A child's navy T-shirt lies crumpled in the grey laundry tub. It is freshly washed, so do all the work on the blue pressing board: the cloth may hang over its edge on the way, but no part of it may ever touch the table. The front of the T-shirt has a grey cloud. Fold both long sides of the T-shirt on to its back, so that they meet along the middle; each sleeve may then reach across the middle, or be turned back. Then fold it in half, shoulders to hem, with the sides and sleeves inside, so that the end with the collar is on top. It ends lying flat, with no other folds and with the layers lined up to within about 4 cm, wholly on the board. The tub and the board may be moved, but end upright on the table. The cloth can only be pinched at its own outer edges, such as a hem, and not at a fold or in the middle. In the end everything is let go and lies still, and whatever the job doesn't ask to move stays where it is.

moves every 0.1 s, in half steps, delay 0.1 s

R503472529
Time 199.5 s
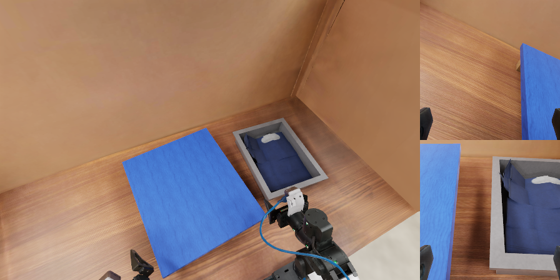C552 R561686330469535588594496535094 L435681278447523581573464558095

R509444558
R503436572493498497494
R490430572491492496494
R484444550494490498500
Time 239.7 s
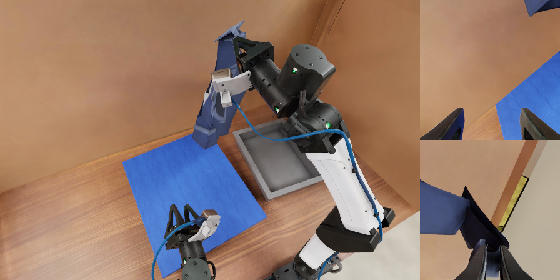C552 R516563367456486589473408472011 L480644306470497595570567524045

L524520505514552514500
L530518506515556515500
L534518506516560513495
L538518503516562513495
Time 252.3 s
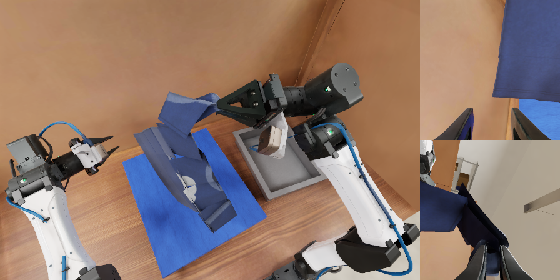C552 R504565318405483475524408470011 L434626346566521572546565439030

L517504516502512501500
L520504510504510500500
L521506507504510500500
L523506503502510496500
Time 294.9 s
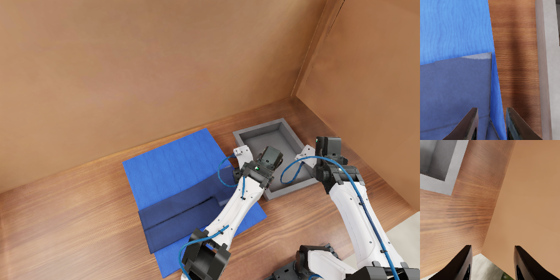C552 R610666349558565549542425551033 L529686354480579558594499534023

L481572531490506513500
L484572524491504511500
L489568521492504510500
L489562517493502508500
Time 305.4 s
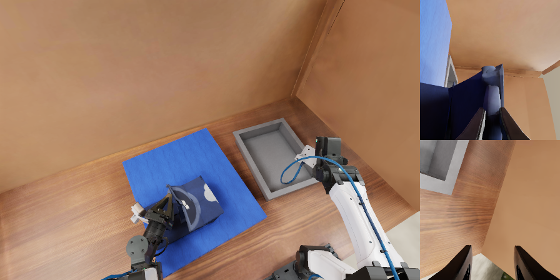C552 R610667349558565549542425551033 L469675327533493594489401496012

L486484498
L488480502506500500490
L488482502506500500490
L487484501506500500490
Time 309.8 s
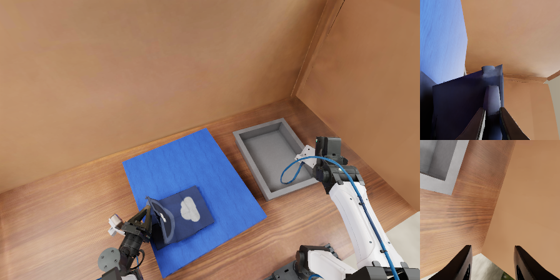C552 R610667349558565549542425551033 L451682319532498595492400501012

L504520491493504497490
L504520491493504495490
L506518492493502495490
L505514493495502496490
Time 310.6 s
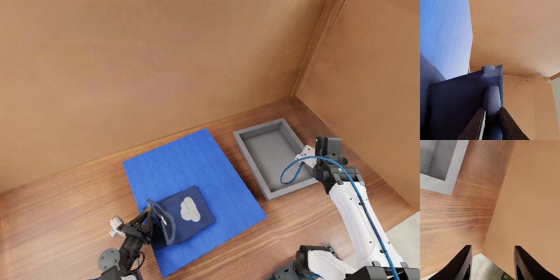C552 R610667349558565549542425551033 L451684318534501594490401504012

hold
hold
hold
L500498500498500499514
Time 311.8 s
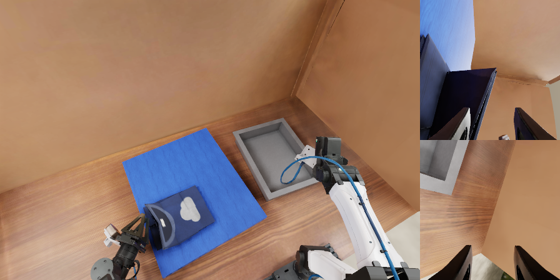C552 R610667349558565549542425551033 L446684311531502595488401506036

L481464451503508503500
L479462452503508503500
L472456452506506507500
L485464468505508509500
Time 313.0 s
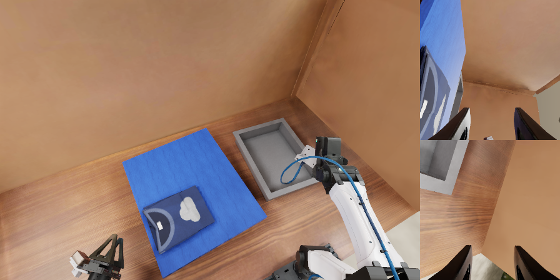C552 R610667349558565549542425551033 L433673293522502598485401505036

L491482505504500510500
L495488502503500508500
L497494501
hold
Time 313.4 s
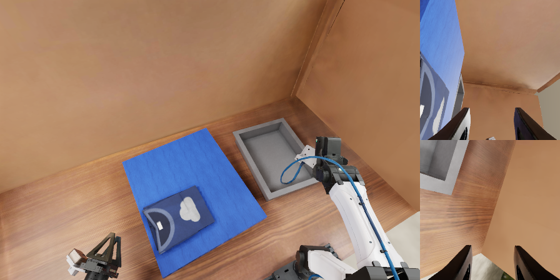C552 R610667349558565549542425551033 L432671294522501598489401504036

hold
hold
hold
hold
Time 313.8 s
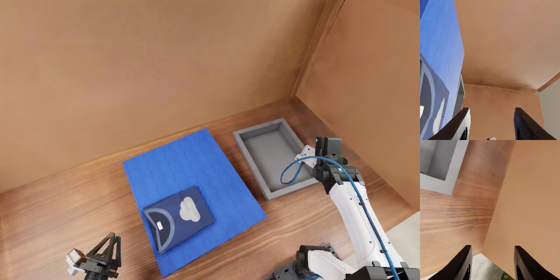C552 R610667349558565549542425551033 L432671294522501598490401503036

hold
hold
hold
hold
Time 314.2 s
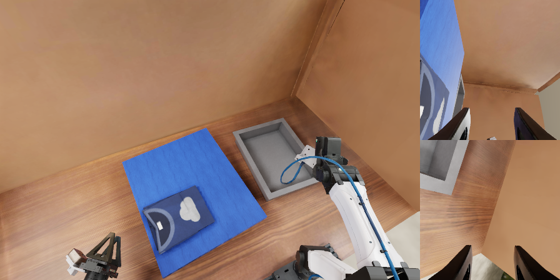C552 R610667349558565549542425551033 L432670294522501598490401503036

hold
hold
hold
hold
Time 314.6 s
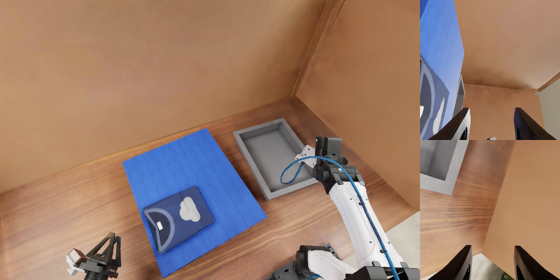C552 R610667349558565549542425551033 L432670294522501598490401503036

done
